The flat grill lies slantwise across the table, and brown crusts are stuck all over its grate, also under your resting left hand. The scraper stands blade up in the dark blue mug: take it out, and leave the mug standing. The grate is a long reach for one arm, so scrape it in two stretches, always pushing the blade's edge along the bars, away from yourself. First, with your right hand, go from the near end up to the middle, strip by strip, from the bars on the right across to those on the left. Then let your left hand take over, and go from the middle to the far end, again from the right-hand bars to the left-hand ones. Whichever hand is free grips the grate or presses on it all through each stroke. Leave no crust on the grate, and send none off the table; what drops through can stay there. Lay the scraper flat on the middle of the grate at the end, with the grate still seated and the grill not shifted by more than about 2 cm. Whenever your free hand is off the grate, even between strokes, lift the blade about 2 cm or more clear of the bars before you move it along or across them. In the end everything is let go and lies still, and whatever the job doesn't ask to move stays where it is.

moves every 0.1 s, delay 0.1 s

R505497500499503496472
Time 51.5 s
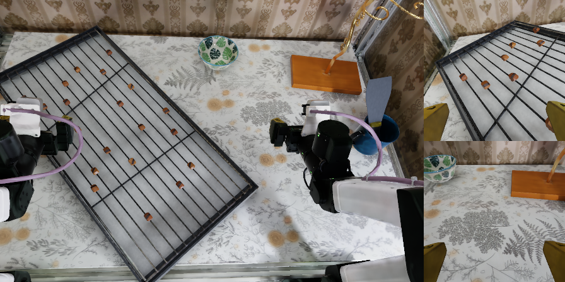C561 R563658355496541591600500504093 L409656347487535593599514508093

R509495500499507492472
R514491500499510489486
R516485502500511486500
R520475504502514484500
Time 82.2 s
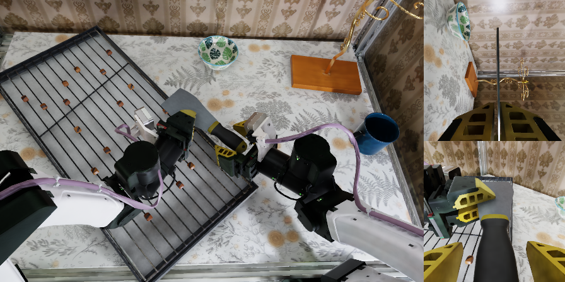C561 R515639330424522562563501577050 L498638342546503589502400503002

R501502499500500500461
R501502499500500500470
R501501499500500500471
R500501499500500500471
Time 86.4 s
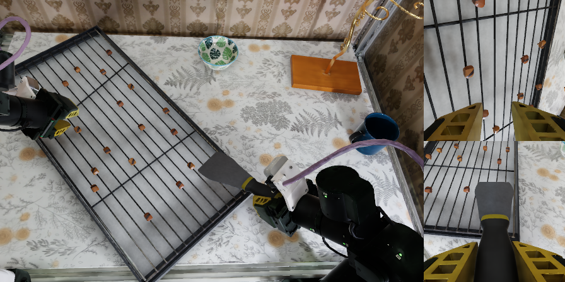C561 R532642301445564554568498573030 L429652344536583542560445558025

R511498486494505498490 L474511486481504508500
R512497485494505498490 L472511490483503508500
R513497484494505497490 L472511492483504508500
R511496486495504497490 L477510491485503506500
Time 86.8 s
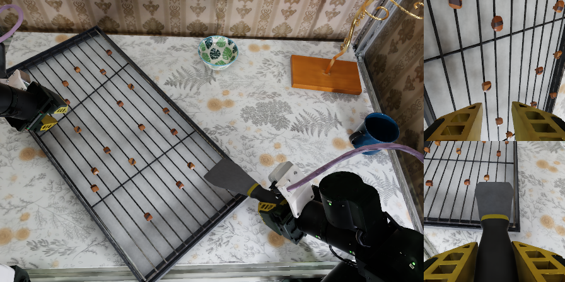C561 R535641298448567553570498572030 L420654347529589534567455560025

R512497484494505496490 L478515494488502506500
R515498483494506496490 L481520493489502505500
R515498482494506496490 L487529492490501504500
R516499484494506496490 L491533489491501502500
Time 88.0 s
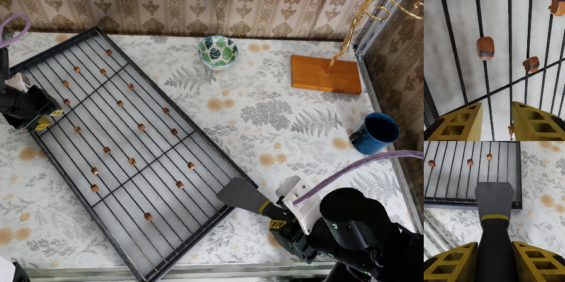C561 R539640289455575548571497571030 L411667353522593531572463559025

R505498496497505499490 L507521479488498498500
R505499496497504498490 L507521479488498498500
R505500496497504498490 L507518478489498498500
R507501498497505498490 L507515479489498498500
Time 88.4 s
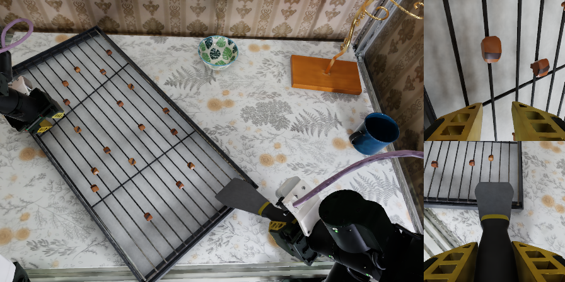C561 R539639288455576548571497571030 L411670353522593530571464560025

R507500498498505499490 L506513479489498498500
R507500498498504499490 L506513479489498498500
R506500498498504499490 L506513479489499498500
R505500499498503499490 L506513479489499498500
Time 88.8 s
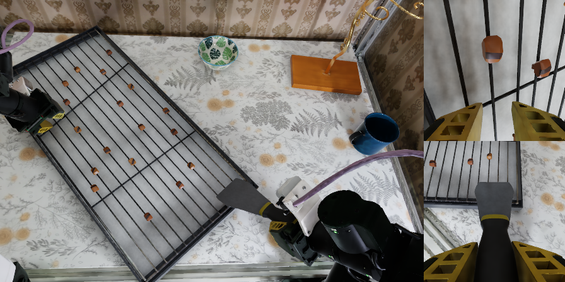C561 R539639288457576548572497569030 L411670353522593530571464561025

R504501499 L506513479490499498500
R502501499 L506513480490499498500
L506512481491500498500
L506512481491500498500
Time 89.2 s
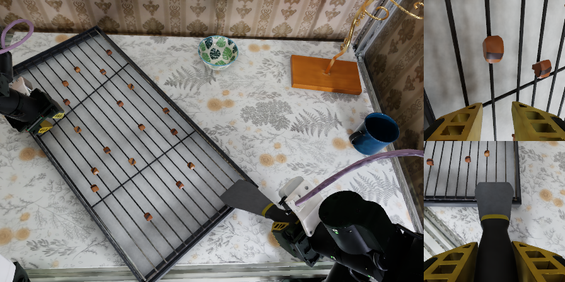C561 R540639288458577548573498568030 L411670353522593530570464562025

L506512481491500498500
L506512481491500498500
L506512481491500499500
R492505507496500496490 L506512481491500498500
R484510512491500492490 L506512481491501499500
R476510521493500493490 L506512481491501498500
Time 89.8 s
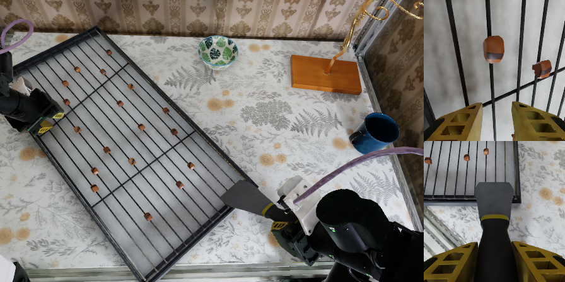C561 R540640288461580546574497568030 L411670353522593530570464562025

R471505527 L506512481491501498500
R467498534503498505490 L506512481491501498500
R466498536504496506490 L506512481491501499500
R465498536504494506490 L506512481491501499500
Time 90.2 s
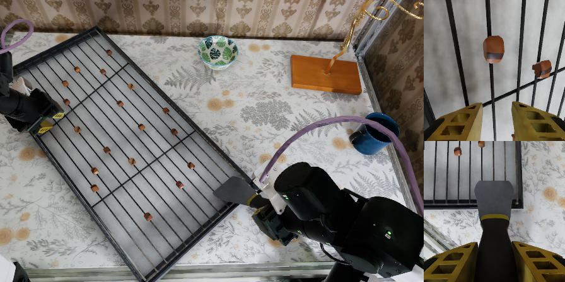C561 R533644296470586541575495566031 L411670353522593530570464562025

R463499536504493506490 L506512481491501498500
R463500536504493506490 L506512481491501498500
R465502535503494506490 L506512481491501498500
R466502536503494505490 L506512481491501498500
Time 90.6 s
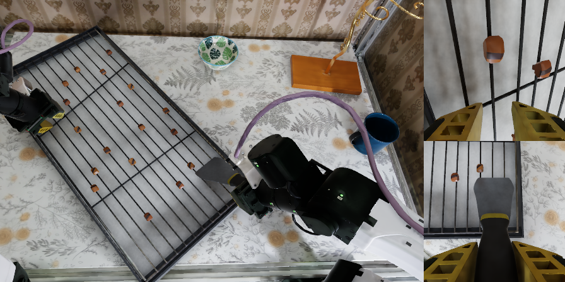C561 R523646307469585542574494567031 L411670353522593530570464562025

R466502537503495505490 L506512481491501498500
R470502532503495505490 L506512481491501498500
R471502531503495505490 L506512481491501499500
R471503532502495504490 L506512481491501499500
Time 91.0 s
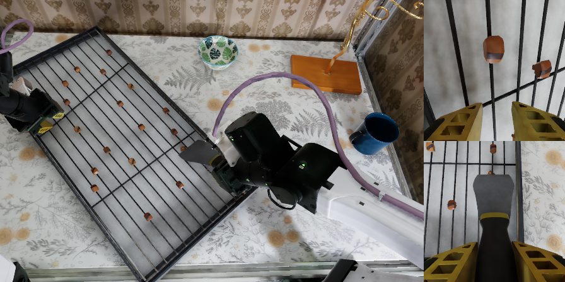C561 R515647318468584543574495567031 L411670353522593530570464562025

R470503534502496504490 L506512481491501498500
R470504534502496504490 L506512481491501498500
R471505533502496504490 L506512481491501498500
R470506535502496504490 L506512481491501498500
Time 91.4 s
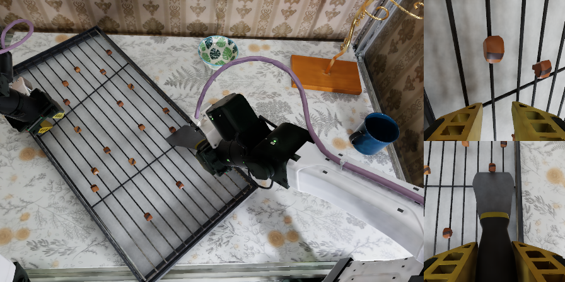C561 R506649328467584543574495567031 L411670353522593530570464562025

R468507536502495504490 L506512481491501498500
R470506533501495503490 L506512481491501498500
R470506533501495503490 L506512481491501498500
R470506534501496503490 L506512481491501498500
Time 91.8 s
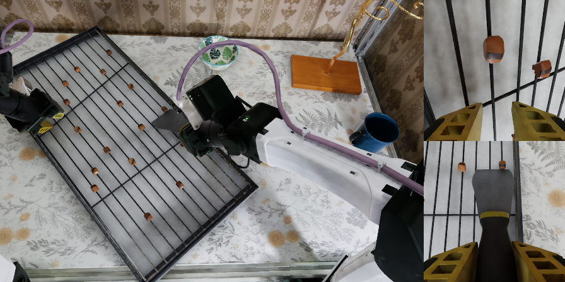C561 R497651339466583545574494567031 L411670353522593530570464562025

R474506531501496503490 L506512481491501498500
R478489526504496505490 L506512481491501498500
R481472522507496508490 L506512481491501498500
R492472501504496506490 L506512481491501498500
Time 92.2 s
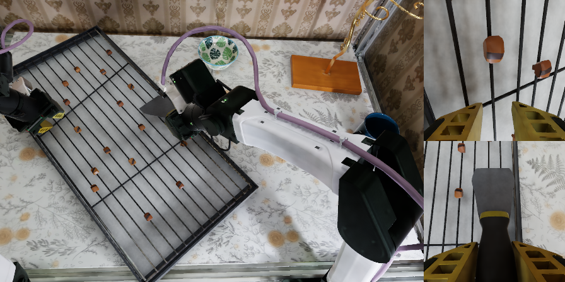C561 R489650349464581547574494567031 L411670353522593530570464562025

R503480482500496504490 L506512481491501498500
R511491470497496501490 L506512481491501498500
R518491460495496500490 L506512481491501498500
R519490455495497500490 L506512481491501498500
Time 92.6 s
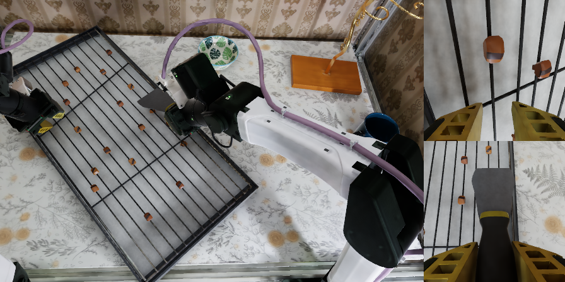C561 R490646348463579548574494567030 L411670353522593530570464562025

R521491451494498501490 L506512481491501498500
R523494448494499501490 L506512481491501498500
R524496451494500500490 L506512481491501498500
R526498453494500500490 L506512481491501498500
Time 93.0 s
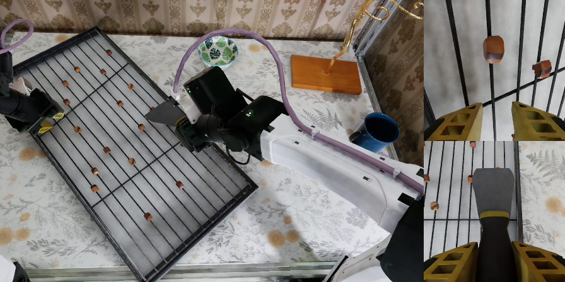C561 R497643336463581545574496567030 L411670353522593530570464562025

R527499453494500499490 L506512481491501498500
R528502455494500498490 L506512481491501498500
R529503454494500498490 L506512481491501498500
R531504455495500497490 L506512481491501498500
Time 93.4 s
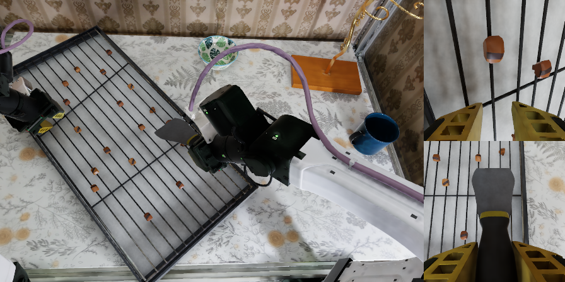C561 R504641324463583542574498567030 L411670353522593530570464562025

R532506456495501496490 L506512481491501498500
R532506456495501496490 L506512481491501498500
R533508456495501496490 L506512481491501498500
R533510457495502495490 L506512481491501498500
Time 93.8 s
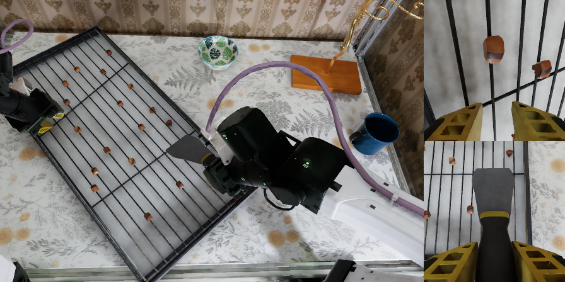C561 R512639312464584540574499567030 L411670353522593530570464562025

R534511456495502495490 L506512481491501498500
R534512456494502495490 L506512481491501498500
R534514458494502495490 L506512481491501498500
R536515458494503494490 L506512481491501498500
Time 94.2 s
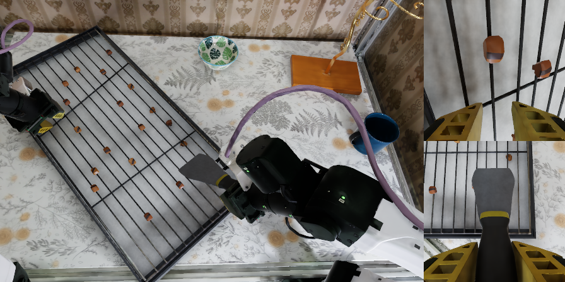C561 R519639301465585539574500567030 L411670353522593530570464562025

R536516458494503494490 L506512481491501498500
R535516461495503494490 L506512481491501498500
R534516460496502495490 L506512481491501498500
R532516458497502496490 L506512481491501498500
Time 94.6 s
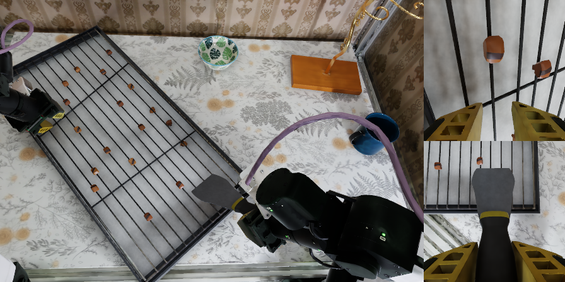C561 R527639289466586537574501568030 L411670353522593530570464562025

R513518476497501495490 L506512481491501498500
R494519497498501493490 L506512481491501498500
R492517509499503493490 L506512481491501498500
R483513514500500495490 L506512481491501498500
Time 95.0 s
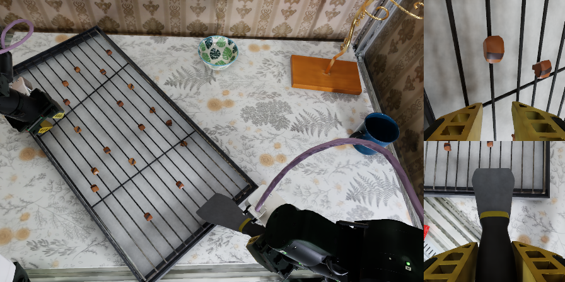C561 R529642281467588533571500570030 L411670353522593530570464562025

R478503518501498500490 L506512481491501498500
R471499527502498503490 L506512481491501498500
R465499532502496504490 L506512481491501498500
R464501531501495505490 L506512481491501498500
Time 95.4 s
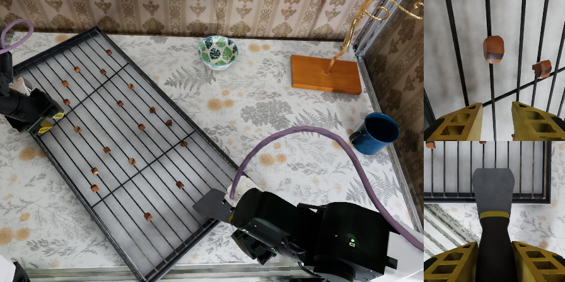C561 R523645287475591534574496568030 L411670353522593530570464562025

R464501531501494505490 L506512481491501498500
R463500532502494505490 L506512481491501498500
R466500530502494505490 L506512481491501498500
R467501532502494505490 L506512481491501499500
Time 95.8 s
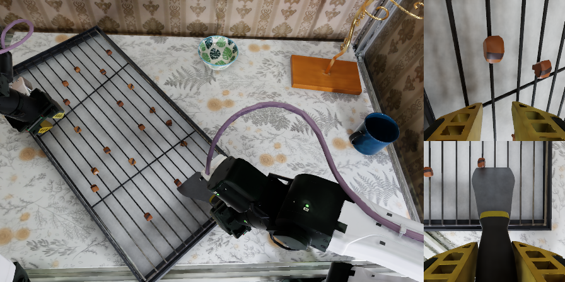C561 R514647297474590534574496568031 L411670353522593530570464562025

R467502534502495505490 L506512481491501498500
R467502534502495504490 L506512481491501498500
R466503534502495504490 L506512481491501498500
R467504534501495504490 L506512481491501498500
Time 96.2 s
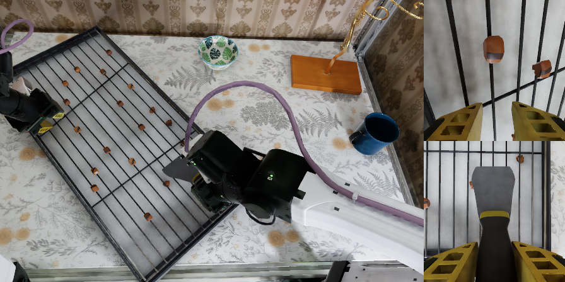C561 R505648308473589536574495567031 L411670353522593530570464562025

R469504533501495504490 L506512481491501498500
R470506532501495504490 L506512481491501498500
R470506531501495503490 L506512481491501498500
R469507533501496503490 L506512481491501498500
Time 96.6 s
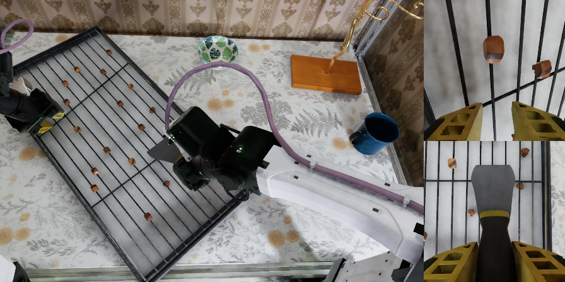C561 R496649319472588537574495568031 L411670353522593530570464562025

R469508534501496503490 L506512481491501498500
R471509532501496503490 L506512481491501498500
R472509532501496503490 L506512481491501498500
R471509533501496503490 L506512481491501498500
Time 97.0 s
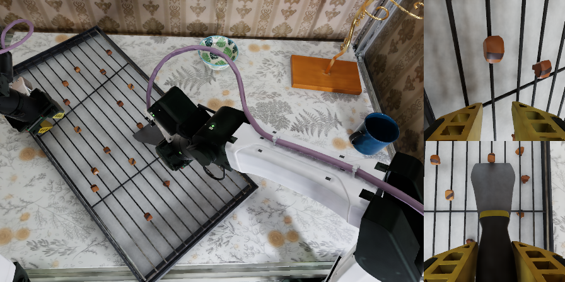C561 R486651330471587539574495567031 L411670353522593530570464562025

R473509530501496503490 L506512481491501498500
R477491526503496505490 L506512481491501498500
R481474523505497508490 L506512481491501498500
R493473501502497506490 L506512481491501498500
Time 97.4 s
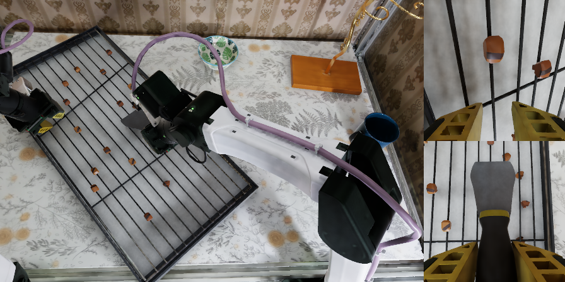C561 R478651339468585542574495567031 L411670353522593530570464562025

R505482480498498503490 L506512481491501498500
R513494466495498499490 L506512481491501498500
R521493457493499499490 L506512481491501498500
R521489452493499499490 L506512481491501498500
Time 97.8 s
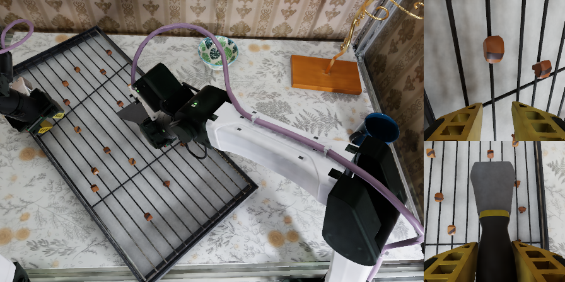C561 R479647338467584542574496567031 L411670353522593530570464562025

R523489450494500499490 L506512481491501498500
R526491450494501499490 L506512481491501498500
R527494452495501498490 L506512481491501498500
R529497454495502497490 L506512481491501498500
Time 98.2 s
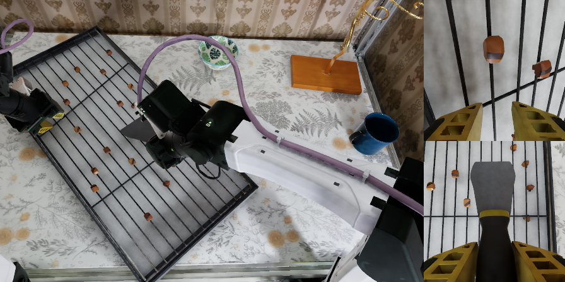C561 R484643325467586538574499567031 L411670353522593530570464562025

R530497455496502496490 L506512481491501498500
R531498457496502496490 L506512481491501498500
R532500456496502496490 L506512481491501498500
R532501456496502496490 L506512481491501498500
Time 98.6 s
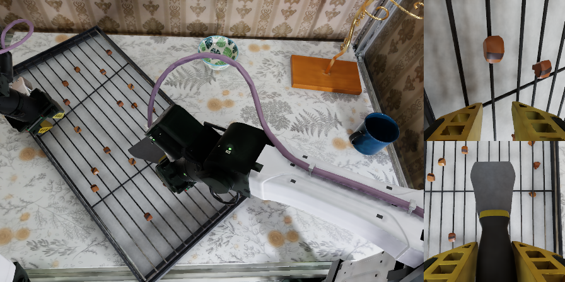C561 R490641312468588536574499567031 L411670353522593530570464562025

R532502457495502495490 L506512481491501498500
R532503456495503495490 L506512481491501498500
R533505456495503495490 L506512481491501498500
R533506458496503495490 L506512481491501498500
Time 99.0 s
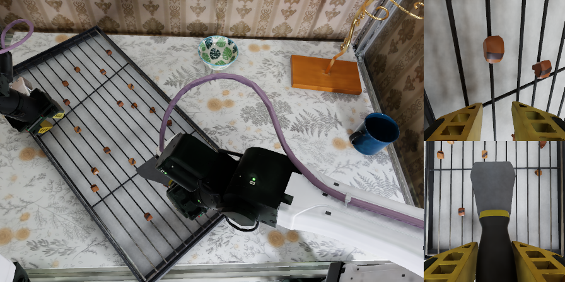C561 R496639300469589533574501567031 L411670353522593530570464562025

R534507458496503495490 L506512481491501498500
R534507458496503495490 L506512481491501498500
R533508461496503495490 L506512481491501498500
R532509461497503495490 L506512481491501498500
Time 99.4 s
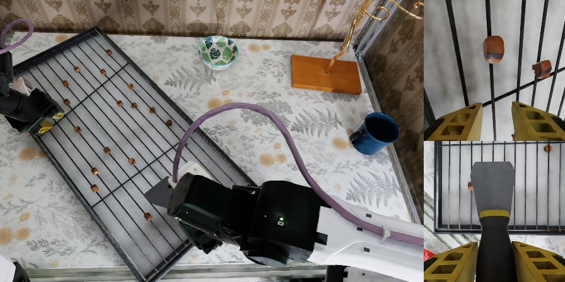C561 R502638286469590530573502568031 L411670353522593530570464562025

R531509464497503495490 L506512481491501498500
R528510473498503495490 L506512481491501498500
R525509478498504495490 L506512481491501498500
R523508481499504496490 L506512481491501498500
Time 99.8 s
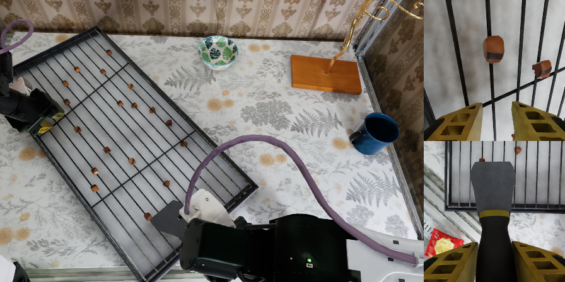C561 R506638275469591527573505568031 L411670353522593530570464562025

R521508481499502496490 L506512481491501498500
R521507484499502496490 L506512481491501498500
R520507489500502496490 L506512481491501498500
R519508491501502496490 L506512481491501498500
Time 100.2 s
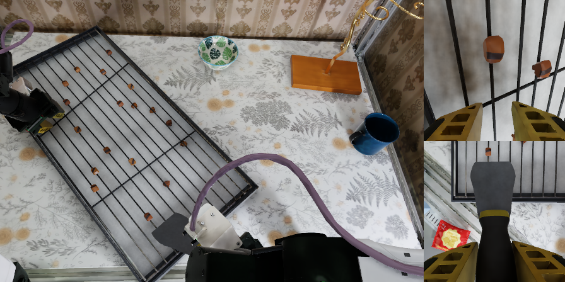C561 R508637269468591525573507568031 L411670353522593530570464562025

R518508492501502496490 L506512481491501498500
R518508494501502495490 L506512481491501498500
R519508494501502495490 L506512481491501498500
R518508495501501495490 L506512481491501498500
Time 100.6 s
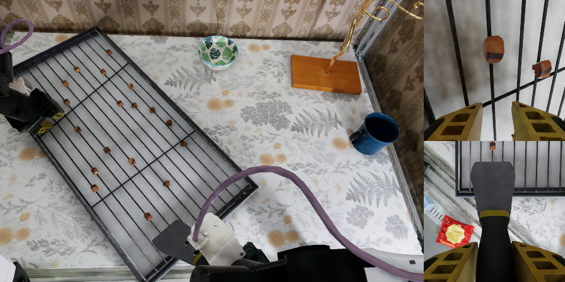C561 R509637265467591525573508568031 L411670353522593530570464562025

R517508498501501496490 L506512481491501498500
R517507501501501496490 L506512481491501498500
R517508503502501496490 L506512481491501498500
R516508503502501495490 L506512481491501498500
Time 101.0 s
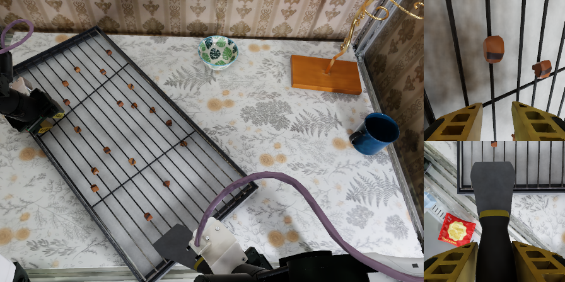C561 R509637264467591524573509568031 L411670353522593530570464562025

R516509503502501495490 L506512481491501498500
R516509502502500495490 L506512481491501498500
R514508502502500495490 L506512481491501498500
R509504501501500497490 L506512481491501498500
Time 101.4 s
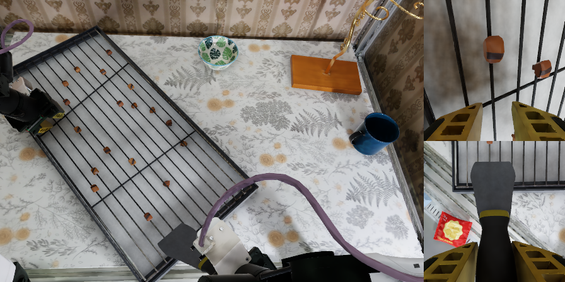C561 R511638264469592525574506567031 L411670353522593530570464562025

R504502501 L506512481491501498500
L506512481491501498500
L506512481491501498500
L506512481491501498500
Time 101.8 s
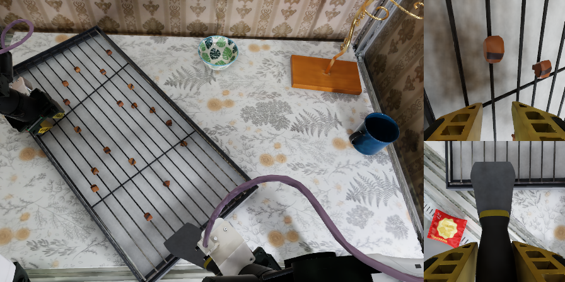C561 R513639264471592526574504567031 L411670353522593530570464562025

L506512481491501498500
L506512481491501498500
R492513498500501499490 L506512481491501498500
R485526496 L506512481491501498500
R481528496500502499490 L506512481491501498500
R473518502499499498490 L506512481491501498500
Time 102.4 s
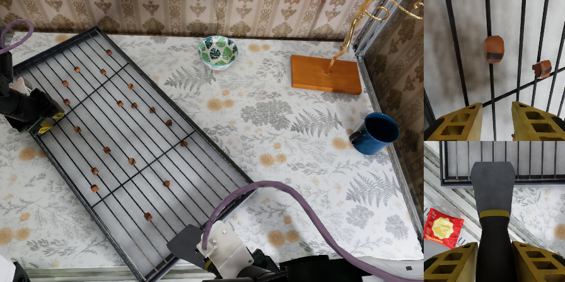C561 R513643264474593526574501567031 L411670353522593530570464562025

R466505509499496498490 L506512481491501498500
R462499518497495499490 L506512481491501498500
R460499523496495499490 L506512481491501498500
R461499524494494500490 L506512481491501498500
